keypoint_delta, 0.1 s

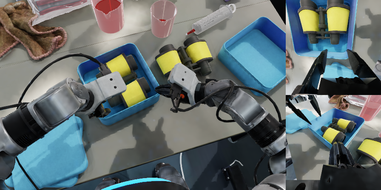R 42 587 247, -81 50 29, 36 3 93, 0. L -103 587 212, 23 94 27, 46 14 -88, 48. Camera 667, 0 93 37, 100 0 0

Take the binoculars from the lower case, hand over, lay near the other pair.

R503494504500500505501499505 L513494505498498509504497501
